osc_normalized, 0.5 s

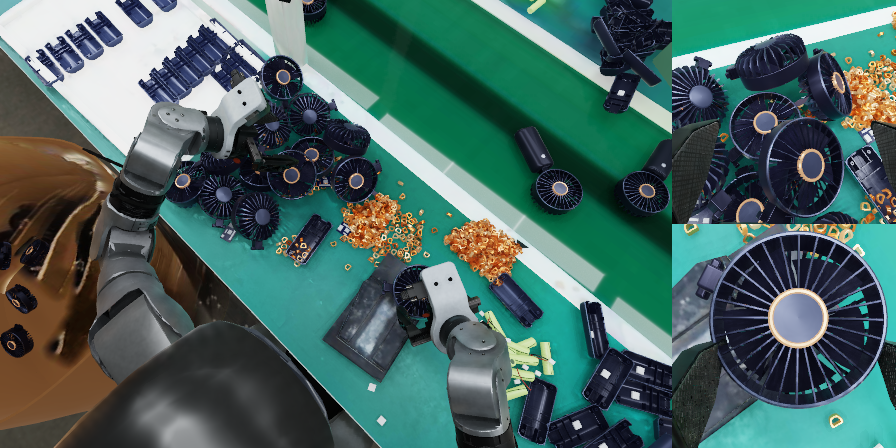R 278 -46 73, 24 48 -85, 88 -47 -2, 77. L 295 276 165, 73 -33 -60, -37 -93 6, 82. Camera 117 -10 708, 23 23 -95, 70 -72 0

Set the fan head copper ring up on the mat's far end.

[0.079, 0.127, -0.001, 0.003, 0.002, 0.002, -0.58, 0.000, 0.000, 0.000, 0.000, 0.000, 0.000, -1.00]
